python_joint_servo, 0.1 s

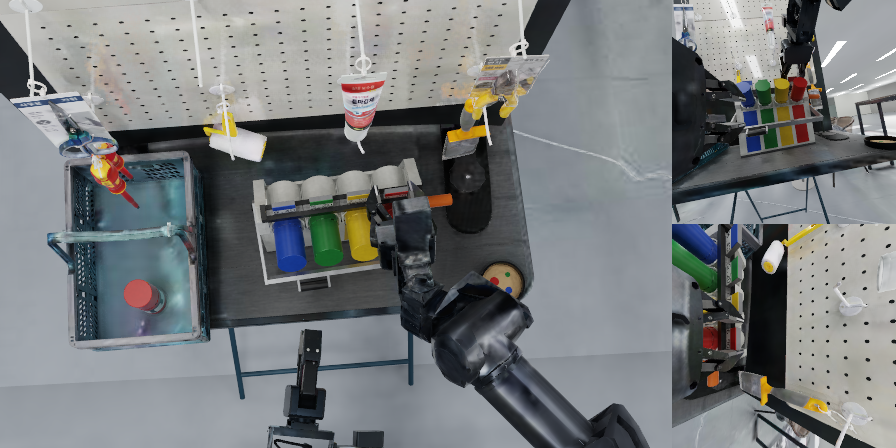R joints -36 -23 44 -88 -59 33 -41, 632 -92 247, 86 10 -50, 10 -99 -2, 44. L joints 9 1 -35 -75 -93 31 25, 438 41 127, 99 -13 5, 7 16 -98, 35. Camera 280 4 1603, 22 -1 -97, -4 -100 0
right.servo_j([-0.634, -0.396, 0.770, -1.532, -1.034, 0.574, -0.713])
right.gripper.move(0.044)
left.servo_j([0.155, 0.012, -0.610, -1.301, -1.617, 0.549, 0.429])
left.gripper.move(0.035)

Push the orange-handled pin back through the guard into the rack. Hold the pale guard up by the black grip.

right.servo_j([-0.594, -0.437, 0.744, -1.644, -1.085, 0.608, -0.780])
left.servo_j([0.010, 0.010, -0.779, -1.190, -1.327, 0.691, 0.443])
left.gripper.move(0.036)
